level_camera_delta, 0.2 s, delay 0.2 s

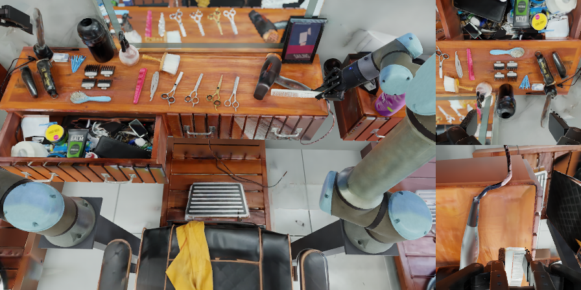R 390 839 621, -55 83 5, -10 0 -100, 25. L -487 502 552, 2 88 48, -100 0 3, 88. Camera 925, 2 90 44, 100 -2 0

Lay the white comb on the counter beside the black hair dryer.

R498524501500500500476
